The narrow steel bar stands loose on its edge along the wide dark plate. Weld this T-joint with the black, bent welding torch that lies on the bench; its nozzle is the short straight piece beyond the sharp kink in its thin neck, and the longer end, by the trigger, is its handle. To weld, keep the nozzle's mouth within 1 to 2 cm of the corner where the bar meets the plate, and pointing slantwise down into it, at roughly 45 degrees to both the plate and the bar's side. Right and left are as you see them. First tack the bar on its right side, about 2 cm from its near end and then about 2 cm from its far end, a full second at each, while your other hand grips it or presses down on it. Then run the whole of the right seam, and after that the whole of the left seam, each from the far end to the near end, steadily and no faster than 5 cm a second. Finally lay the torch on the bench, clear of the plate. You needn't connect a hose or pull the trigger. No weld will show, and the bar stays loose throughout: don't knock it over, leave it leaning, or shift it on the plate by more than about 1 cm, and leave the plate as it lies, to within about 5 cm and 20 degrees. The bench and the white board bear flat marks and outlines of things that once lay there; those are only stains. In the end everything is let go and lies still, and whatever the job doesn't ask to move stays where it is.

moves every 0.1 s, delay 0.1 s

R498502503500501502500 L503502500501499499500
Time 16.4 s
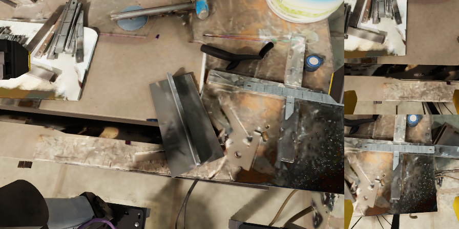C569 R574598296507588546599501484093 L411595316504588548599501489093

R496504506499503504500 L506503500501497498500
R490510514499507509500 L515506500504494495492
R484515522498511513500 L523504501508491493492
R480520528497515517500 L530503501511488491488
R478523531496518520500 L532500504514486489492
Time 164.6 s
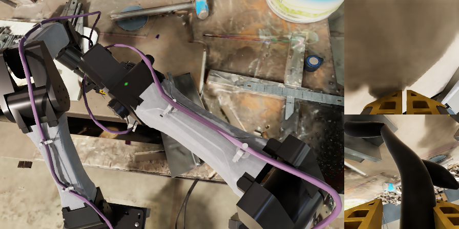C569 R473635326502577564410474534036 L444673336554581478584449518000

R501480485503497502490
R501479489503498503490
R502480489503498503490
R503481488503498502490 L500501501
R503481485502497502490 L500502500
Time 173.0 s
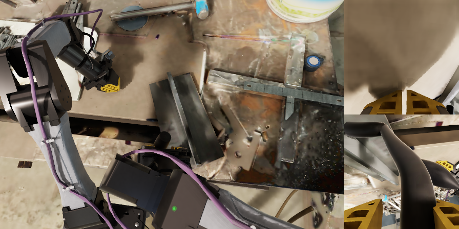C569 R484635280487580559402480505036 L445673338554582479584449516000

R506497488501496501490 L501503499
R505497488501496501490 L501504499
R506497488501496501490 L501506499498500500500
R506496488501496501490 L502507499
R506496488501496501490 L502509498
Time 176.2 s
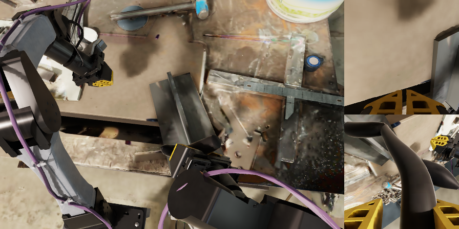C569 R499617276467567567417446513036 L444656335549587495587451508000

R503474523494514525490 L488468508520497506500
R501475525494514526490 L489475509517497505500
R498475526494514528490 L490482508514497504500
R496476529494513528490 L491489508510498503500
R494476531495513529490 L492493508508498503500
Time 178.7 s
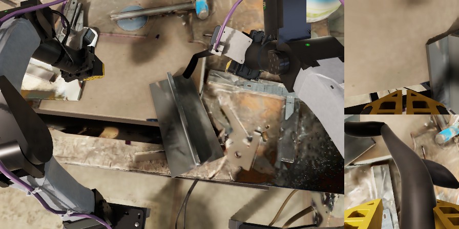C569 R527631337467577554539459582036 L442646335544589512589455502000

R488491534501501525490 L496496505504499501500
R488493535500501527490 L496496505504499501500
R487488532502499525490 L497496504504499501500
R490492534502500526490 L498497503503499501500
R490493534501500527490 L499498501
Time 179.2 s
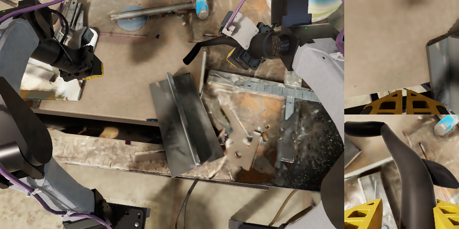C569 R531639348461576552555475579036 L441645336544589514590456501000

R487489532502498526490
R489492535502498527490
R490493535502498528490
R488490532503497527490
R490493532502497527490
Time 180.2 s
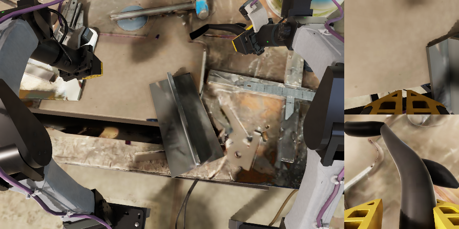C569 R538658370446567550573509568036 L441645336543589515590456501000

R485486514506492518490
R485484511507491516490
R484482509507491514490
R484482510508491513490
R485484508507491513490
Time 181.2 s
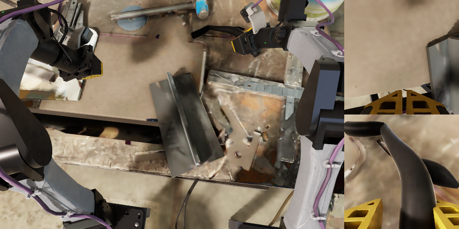C569 R540667375443566549574516565036 L441645336543589515590456501000

R486480506508491512490
R485477505508491512490
R485476503508491512490
R485475503508491512490
R485476503508491512490
R485476503508491512490
R484475503508491512490
R485476503508491512490
R485478504508490512490
R485481504508490512490
R485486504507490512490
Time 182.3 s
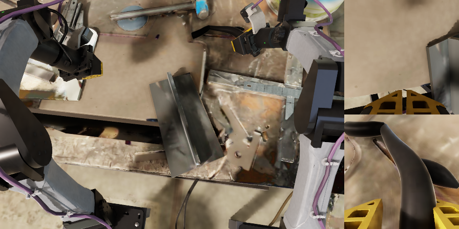C569 R540668376443566549574516565036 L441645336543589515590456501000

R485491502506490511490
R485494502505490511490
R486499501504490510490
R487502500504491509490
R488505498503491508490
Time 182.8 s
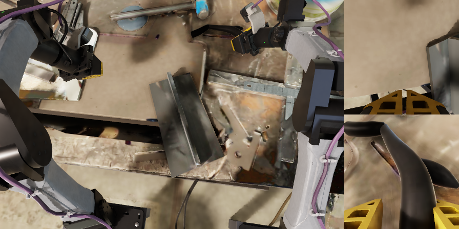C569 R539670378440564549573518566036 L441645336543589515590456501000

R488504497502492508490
R488503496502492507490
R489502495502492507490
R489502495502492506490
R489502495502492506490
R489502495502492506490
R489502495502492506490
R489502495502492506514
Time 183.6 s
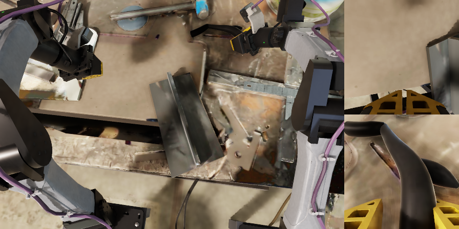C569 R539670379439562549572518567036 L441645336543589515590456501000

R490501494502493506505
R490501494501493505500
R489503492500494506500
R489504491498494506500
R489506489497494506500
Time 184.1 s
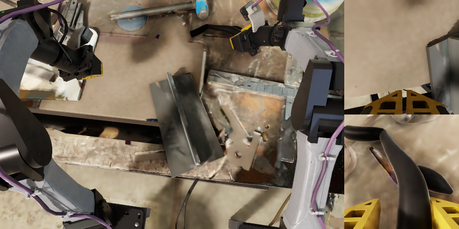C569 R539669380438560551571515568040 L441645336543589515590456501000

R490506488497494506500
R490507488497494506523
R490507488497494506523
R490507488497494506512
R489507488497494506500
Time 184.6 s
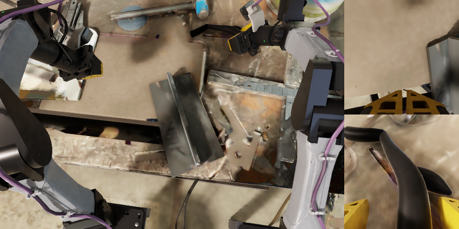C569 R539669380438560551571515569062 L441645336543589515590456501000

R489507488497494506500
R490507489496495506500
R491504489497495505500
R492500489497496505500
R492486488499496504500
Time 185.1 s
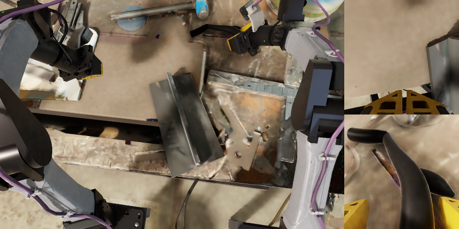C569 R539669380437559550570515570063 L441645336543589515590456501000

R492471488502496504500
R494453480503496504512
R496434473505497504512
R498422467507497503519
R500419464508498503513
R500437466506498503513
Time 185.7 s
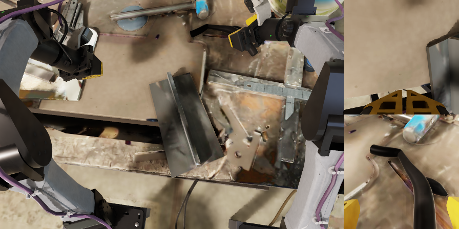C569 R539652375438556554570510570083 L441645336543589515590456501000

R499456470504497504506
R497480477500497504500
R495495482498496504500
R494500485497496504500
R494499486498496504500
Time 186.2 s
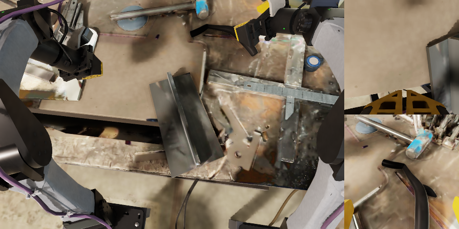C569 R540637370439553559571505570092 L441645336543589515590456501000

R494499487498496504500
R494499487498496504500
R494498487498496504500
R494498487498496504500
R494498487498496504500
R494497487498496504500
R494498487498496504500
R495496489498497503500
R496496490499497502500
R497496490499498502500
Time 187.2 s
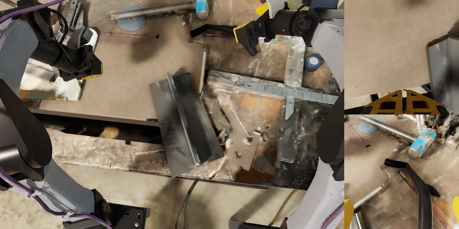C569 R540638369437552557570507571092 L441645336543589515590456501000

R497496490499498502500
R497496490498498502500
R497494491499498502500
R497493491499498502500
R497493491499498502500
R497493491499498502500
R497493491499498502500
R497493491499498502500
R497495491499498502500
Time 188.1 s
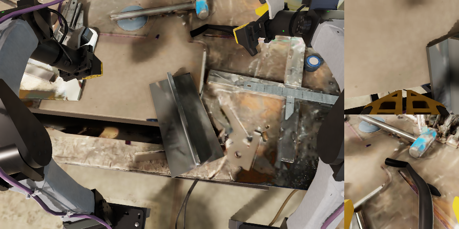C569 R539638368437552557570507571092 L441645336543589515590456501000

R497498493499498502500
R498502496
R499504497
R500505497
R500505497
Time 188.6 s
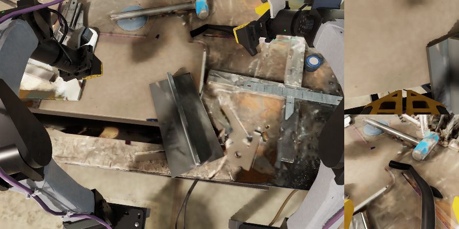C569 R539636367435551557569507572092 L441645336543589515590456501000

R499505497
R499505498
R499504498
R499504498
R499504498 L500500500500500500540
R499504498 L500501500500501500540
R499504498 L500500500500501500540
R499504498 L500500501500500500540
R499504498 L500500501500500500540
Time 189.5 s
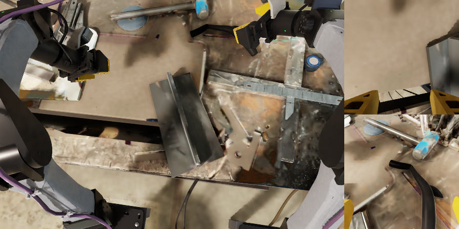C569 R539636367435551556569508572092 L441645336543589515590456501057

R499504498 L500500501500500500526
R500503499 L500500501500500500510
R500503499
R500502500
R500502500
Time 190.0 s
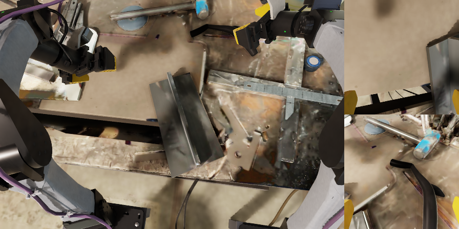C569 R539636366435551556569508572092 L441645336543589515590456501092

R500502500
R500502500
hold
R500502500
R500502500
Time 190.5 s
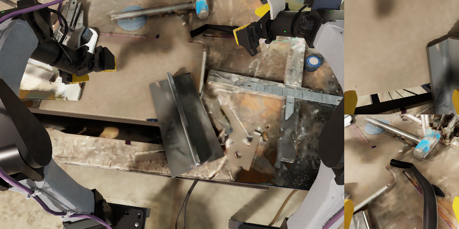C569 R539636366435551556569509572092 L441645336543589515590456501092

hold
hold
hold
hold
hold
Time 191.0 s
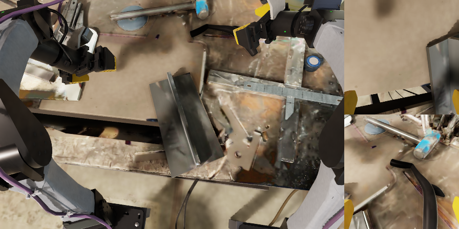C569 R539636366435551556569509572092 L441645336543589515590456501092

hold
hold
hold
hold
hold
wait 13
done
